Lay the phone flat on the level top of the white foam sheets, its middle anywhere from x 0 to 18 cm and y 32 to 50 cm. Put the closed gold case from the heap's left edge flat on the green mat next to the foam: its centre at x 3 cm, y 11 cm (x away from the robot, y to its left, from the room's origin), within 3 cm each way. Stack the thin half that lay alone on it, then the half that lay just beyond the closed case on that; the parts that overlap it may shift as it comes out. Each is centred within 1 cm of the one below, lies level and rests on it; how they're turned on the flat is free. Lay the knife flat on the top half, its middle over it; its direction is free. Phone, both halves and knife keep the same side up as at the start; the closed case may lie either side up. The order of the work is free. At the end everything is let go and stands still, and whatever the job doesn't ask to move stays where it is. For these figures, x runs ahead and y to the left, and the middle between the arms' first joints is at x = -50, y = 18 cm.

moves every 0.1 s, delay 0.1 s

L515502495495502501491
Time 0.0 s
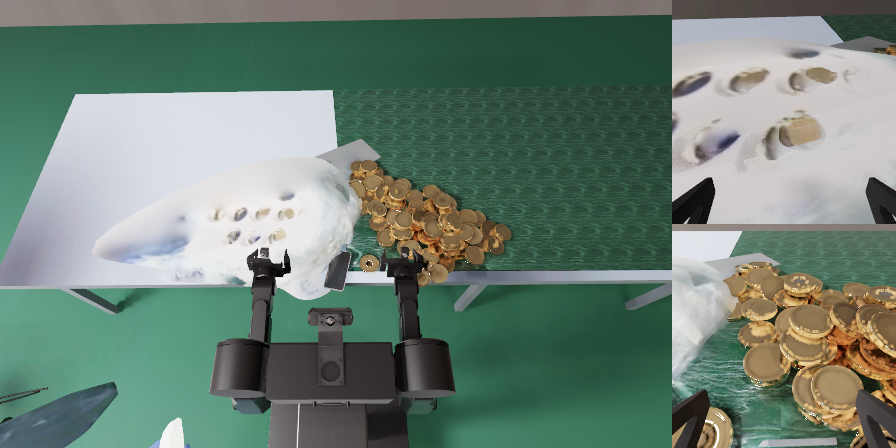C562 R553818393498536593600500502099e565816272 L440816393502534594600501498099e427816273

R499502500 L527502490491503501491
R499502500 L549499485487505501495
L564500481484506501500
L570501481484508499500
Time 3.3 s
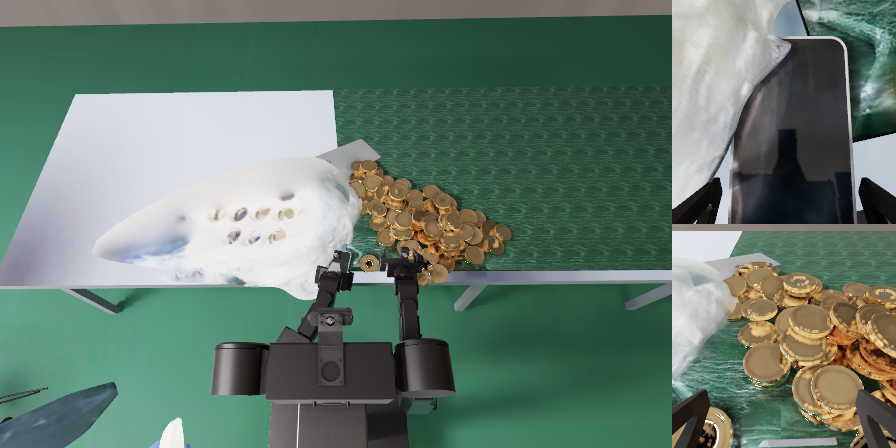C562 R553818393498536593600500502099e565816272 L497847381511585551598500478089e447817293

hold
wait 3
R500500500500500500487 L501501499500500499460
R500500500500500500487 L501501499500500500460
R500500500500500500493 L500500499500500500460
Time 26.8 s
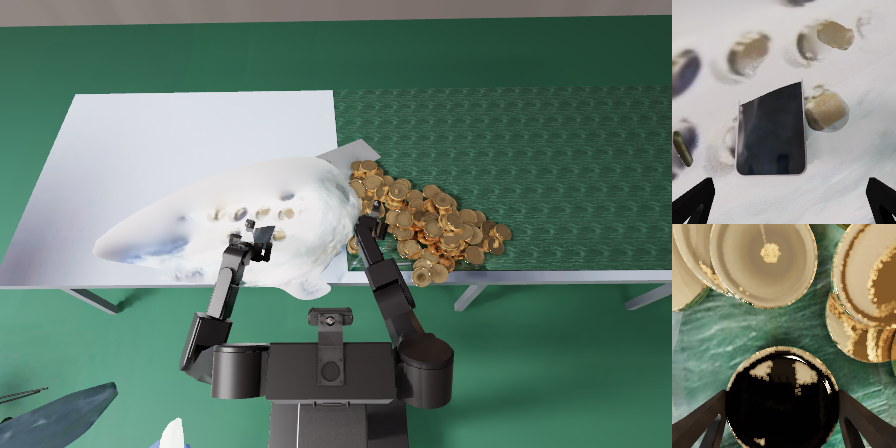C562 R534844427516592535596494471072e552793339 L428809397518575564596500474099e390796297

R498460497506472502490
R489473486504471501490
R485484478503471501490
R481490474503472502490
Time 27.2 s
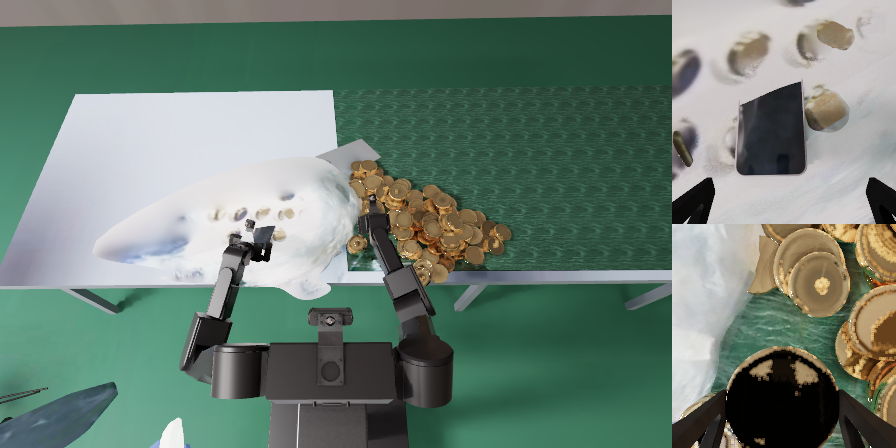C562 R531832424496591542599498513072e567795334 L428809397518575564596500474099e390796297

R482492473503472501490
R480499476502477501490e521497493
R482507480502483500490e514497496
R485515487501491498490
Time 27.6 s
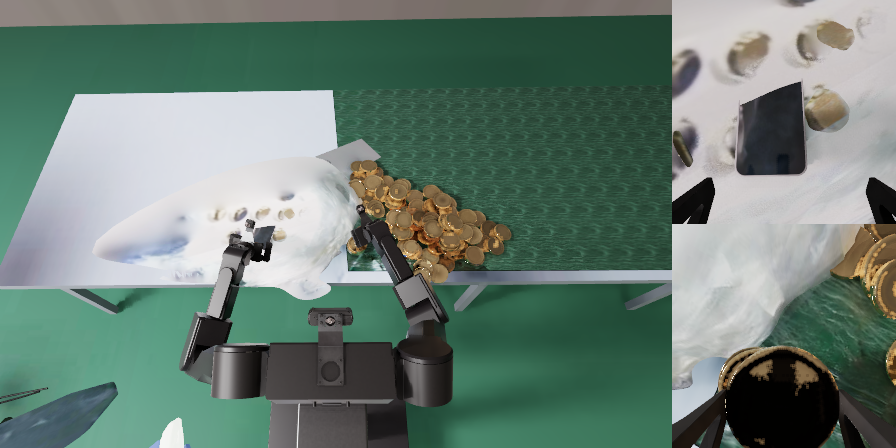C562 R522830414478589540589501546072e575796329 L428809397518575564596500474099e390796297

R488520491
R492520495
R493518497
R495513498
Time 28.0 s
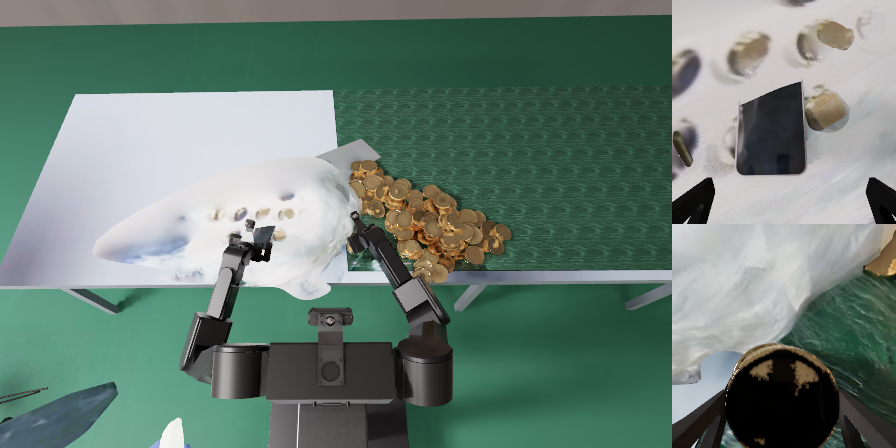C562 R518835412477589540586500551072e575796328 L428809397518575564596500474099e390796297

R498508498
R497504498
R497503498
R497504498
R497504498
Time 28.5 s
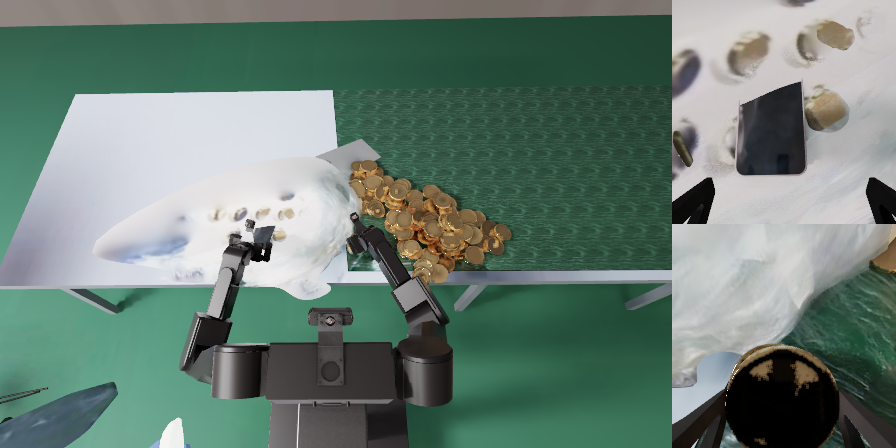C562 R518837412477589540586500551072e575797328 L428809397518575564596500474099e390796297

R497503498
R498502499
hold
hold
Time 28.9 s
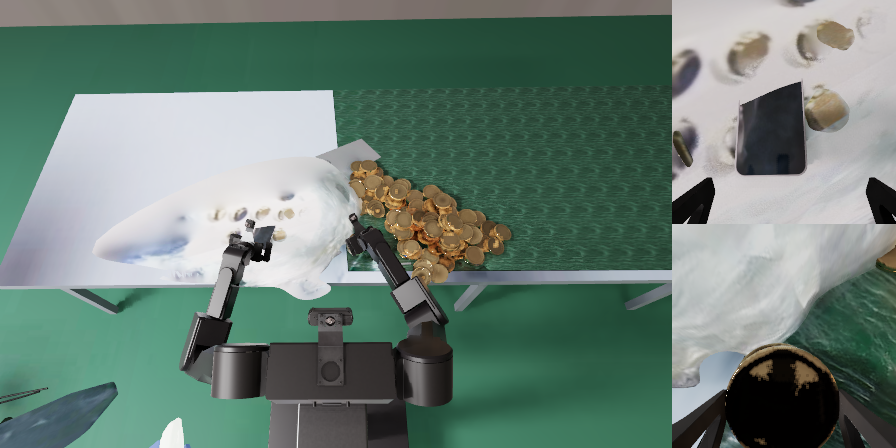C562 R517838411477589539586499551072e574797328 L428809397518575564596500474099e390796297

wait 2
R500500500500500500514
R500500500500500500512
R500500500500500500511
hold
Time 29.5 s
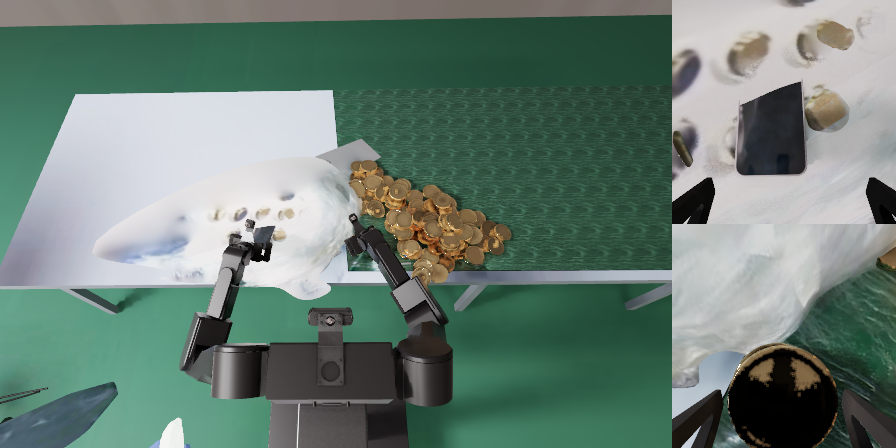C562 R517838411477589539586499551081e574797328 L428809397518575564596500474099e390796297

hold
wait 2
R501486500
R502473500
R509469498500491499500
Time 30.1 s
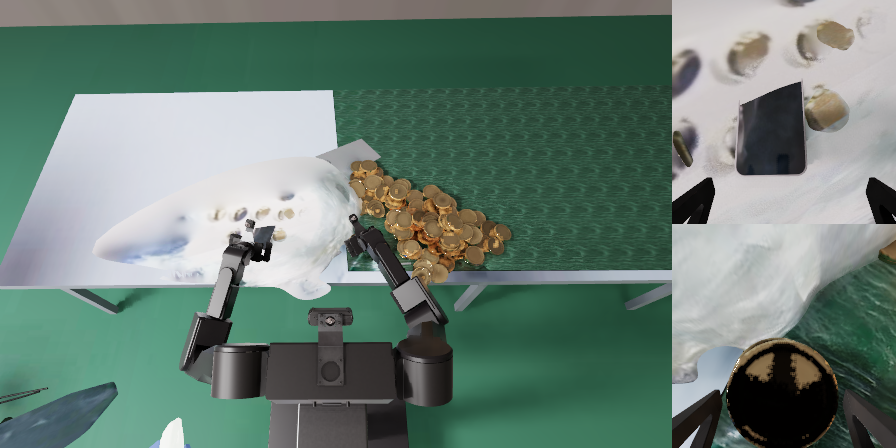C562 R518838410479591537586499551082e575796328 L428809397518575564596500474099e390796297

R518473494500483496500
R539481496500480491500
R543488493498477490500
R540493491498477489500
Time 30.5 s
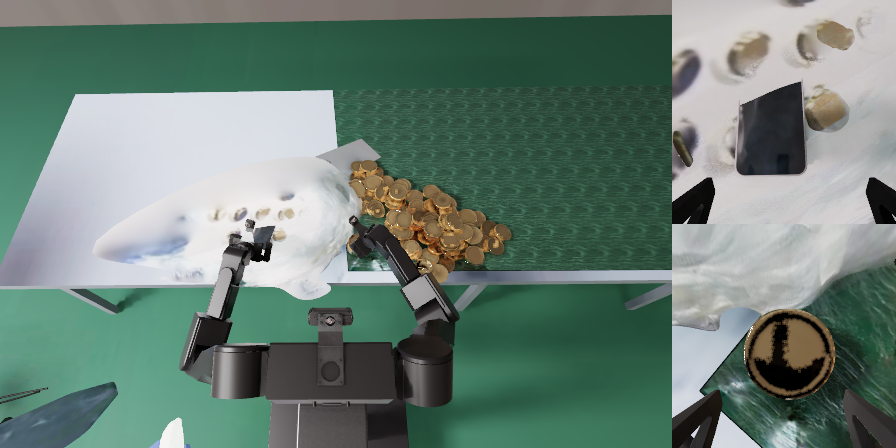C562 R522832404475593526569498572082e583791330 L428809397518575564596500474099e390796297

R538495491497477489500e534464512
R541497490496478489500e532462513
R546496492497478488500
R543496491496478489500
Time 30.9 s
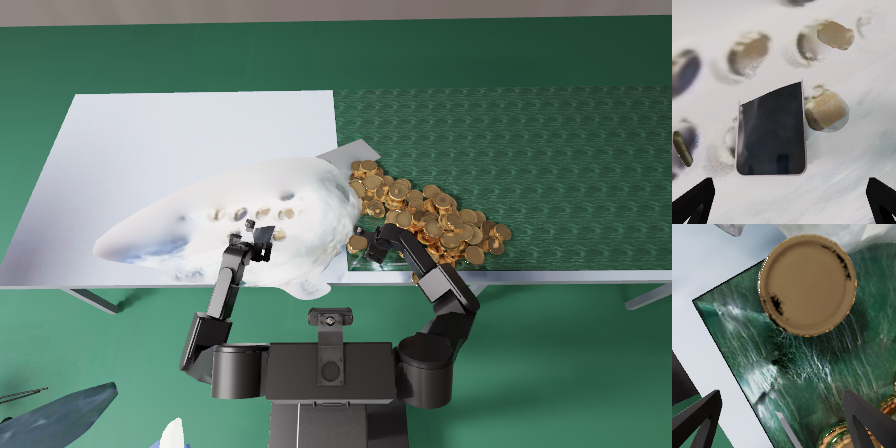C562 R534831398481597513537495593082e594780334 L428809397518575564596500474099e390796297

R540498490496478489500
R538499492496478490500
R537501493496478490500e512468512
R530508498498489493500e509479507
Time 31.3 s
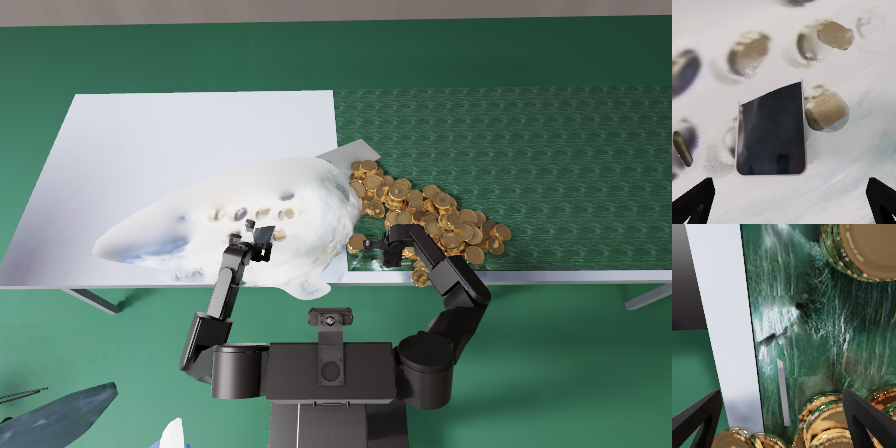C562 R545833391491600501501499600082e599772337 L428809397518575564596500474099e390796297

R527514501501498495500
R516510501
R511504497
R508497501
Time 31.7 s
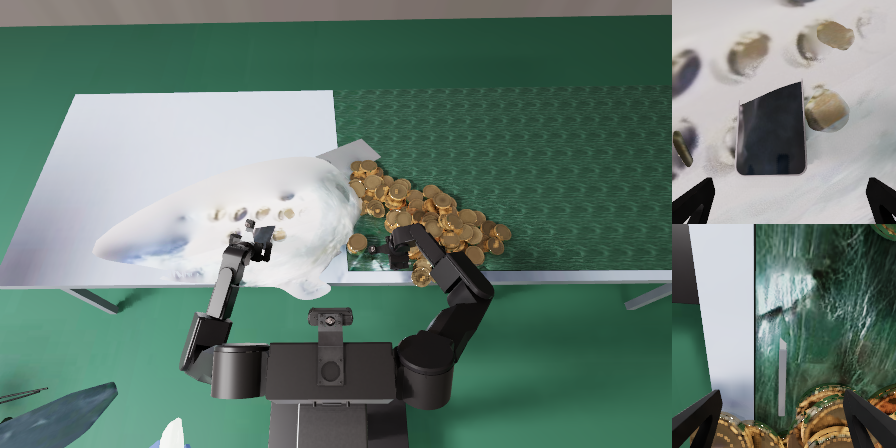C562 R551838391497600501493499600082e600768338 L428809397518575564596500474099e390796297

R507495502
R508495502
R507496502
R506497502
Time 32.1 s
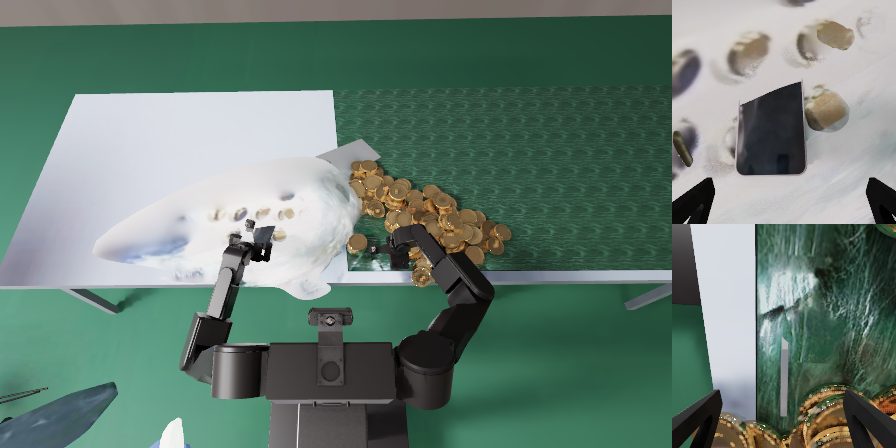C562 R552837391496600500494499600082e600768338 L428809397518575564596500474099e390796297

R502498501
R500498501
hold
hold
R503506501500501500460
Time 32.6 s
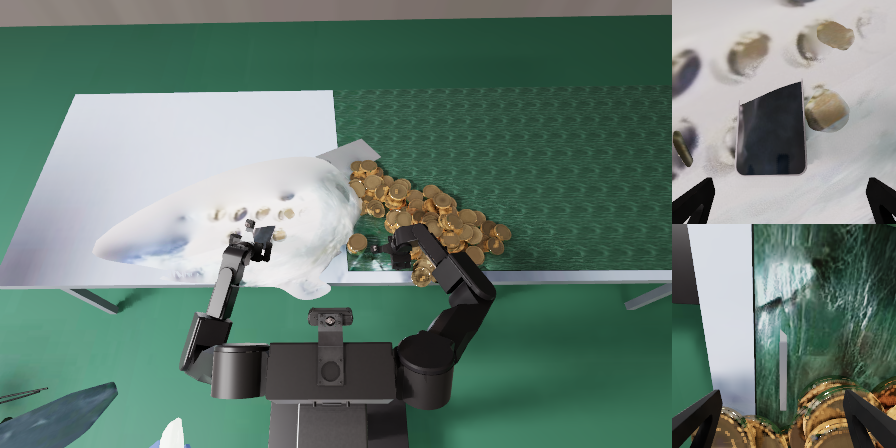C562 R553837391496600501495499600082e601768338 L428809397518575564596500474099e390796297

R504513500500501500460
R507519500499501499460
R505523496498501500475
R505522497498502499491
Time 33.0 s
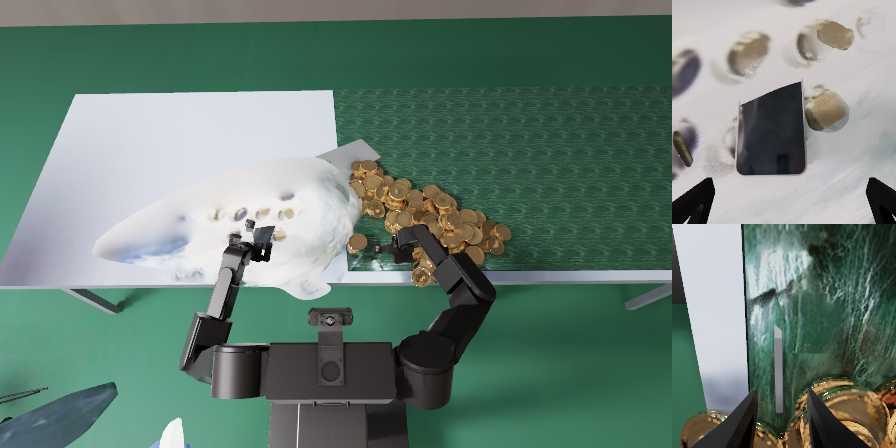C562 R556840392496600502496498600029e601768337 L428809397518575564596500474099e390796297

R500520497
R496517498
R494514498
R495513497
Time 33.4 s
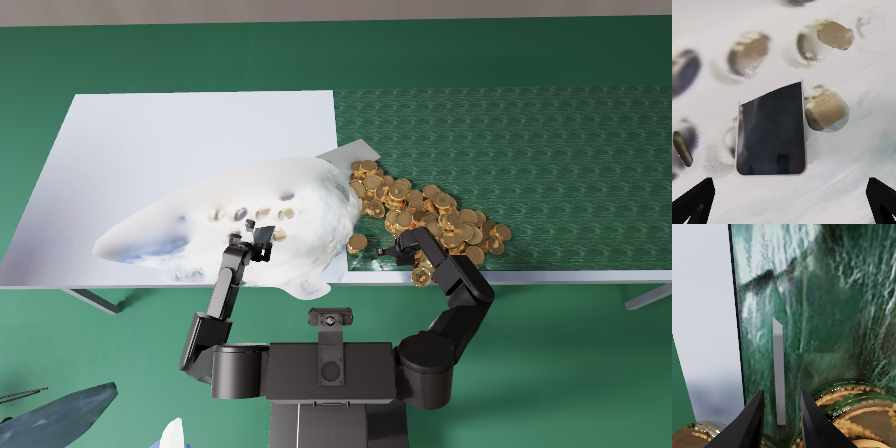C562 R558846392497600501497499600024e600770337 L428809397518575564596500474099e390796297

R496513497
R496511496
R496509496
R496507496
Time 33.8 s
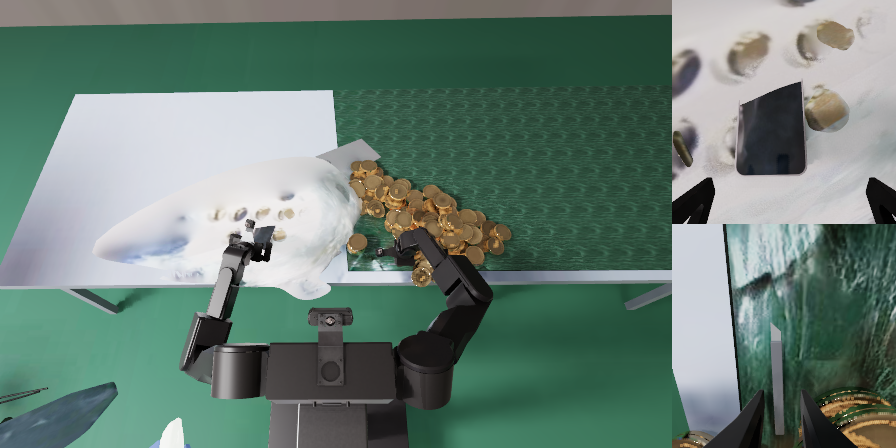C562 R558847392496600501497499600024e599770337 L428809397518575564596500474099e390796297

R496507497
R496507497
R497506497
R498504497
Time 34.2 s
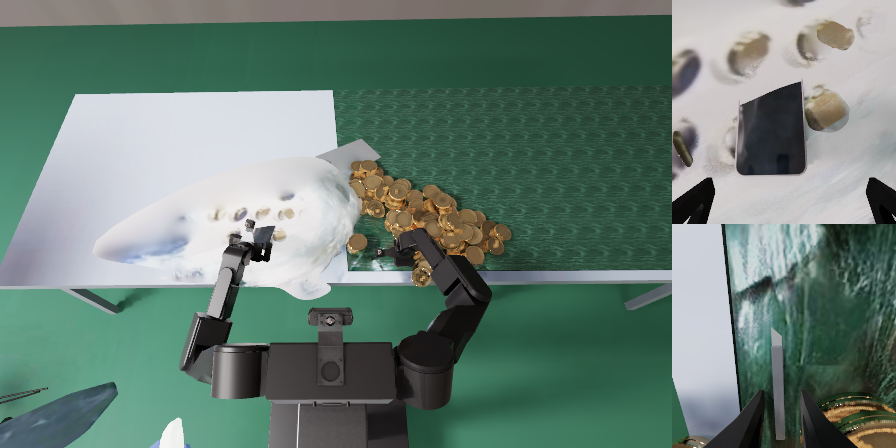C562 R557848392496600501497499600024e599771337 L428809397518575564596500474099e390796297

R499502498
hold
R498499501
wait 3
R499499501501500501476
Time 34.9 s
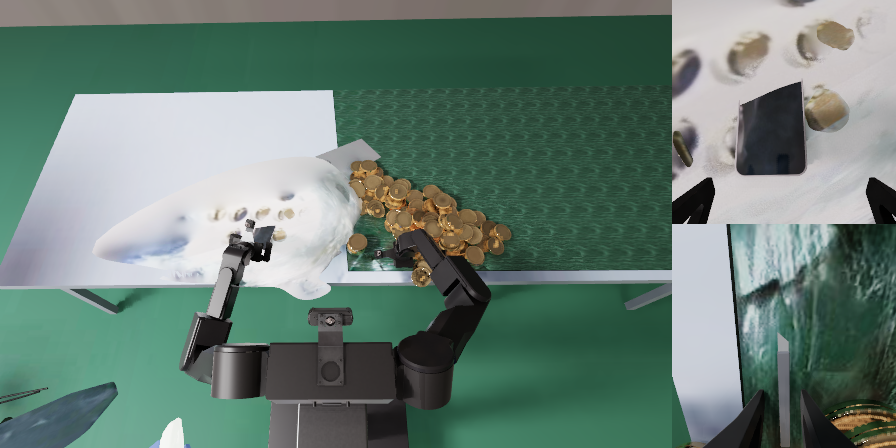C562 R557849391496600500497500600024e598771337 L428809397518575564596500474099e390796297

R499499501501500500476
R500499500500500500488
R500500499500499501494
R500499500500500501494
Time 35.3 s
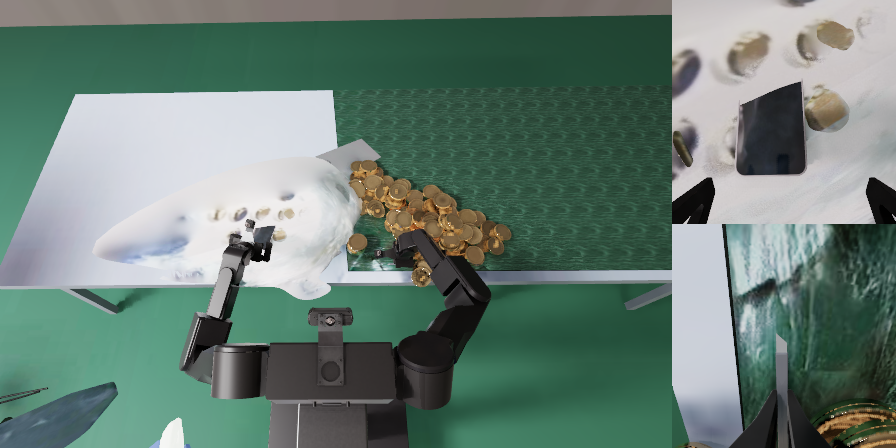C562 R557849392496600500497499600006e598771337 L428809397518575564596500474099e390796297

R501499500500500499494
R501484500
R500469500
R490452508
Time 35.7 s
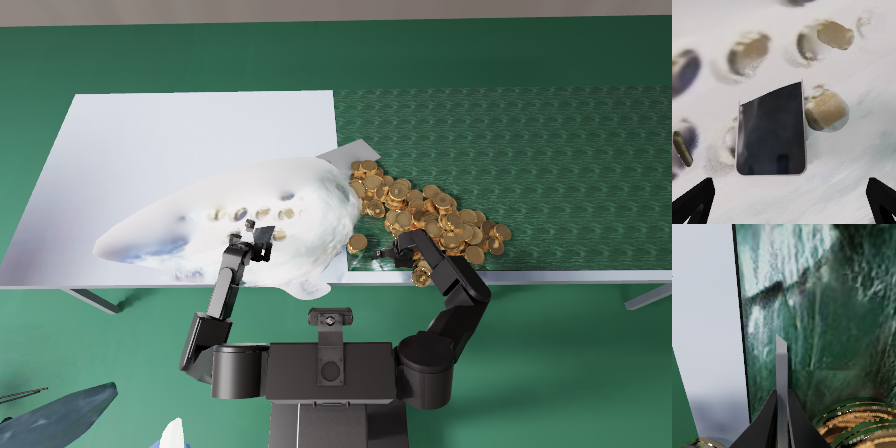C562 R556847390497600498497502600006e598771338 L428809397518575564596500474099e390796297

R487441517503502500494
R466452531505503501494
R450473535504504501494
R434493530501504501494
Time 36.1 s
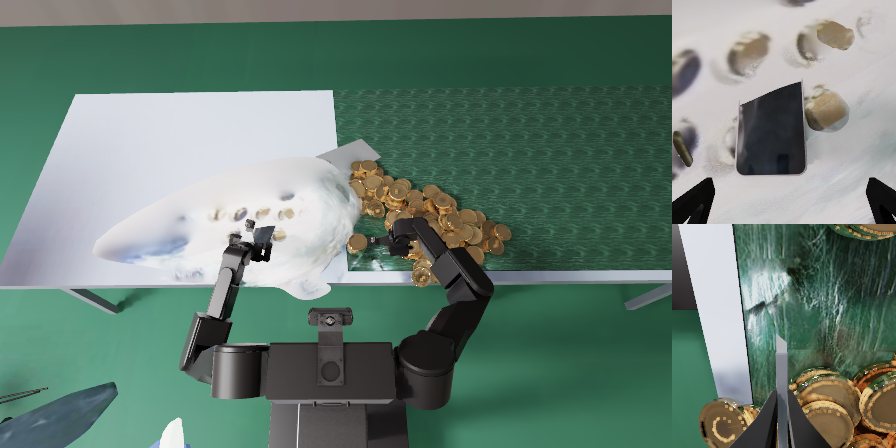C562 R548830396497600500502500600006e597766342 L428809397518575564596500474099e390796297

R432498529500504501494e445490538
R450501528500504500494e453484532
R466500529501504498494
R481510520500504498494
